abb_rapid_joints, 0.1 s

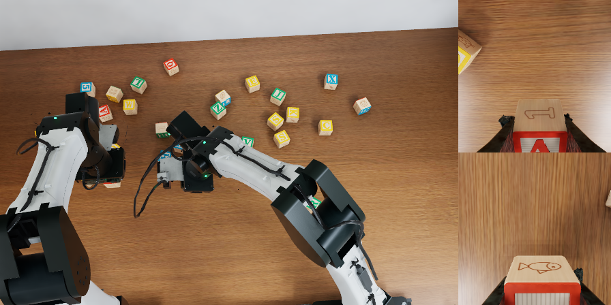R joints 43 127 92 -39 -15 -47, 320 111 45, 2 37 -93, 100 3 3, 30. L joints 5 103 74 -61 0 5, 319 280 95, -2 0 -100, 1 -100 0, 29. Camera 36 15 924, 37 -1 -93, -5 -100 -1
T_ROB_R: MoveAbsJ [43.0,127.2,91.6,-38.6,-14.7,-46.8], vmax, fine, tool0;
T_ROB_R: g_MoveTo 29.6;
T_ROB_L: MoveAbsJ [5.4,103.3,73.8,-61.2,0.4,5.4], vmax, fine, tool0;
T_ROB_L: g_MoveTo 29.4;

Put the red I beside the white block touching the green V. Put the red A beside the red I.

T_ROB_R: MoveAbsJ [43.0,129.9,91.6,-38.5,-14.6,-46.3], vmax, fine, tool0;
T_ROB_R: g_MoveTo 18.9;
T_ROB_L: g_MoveTo 19.3;
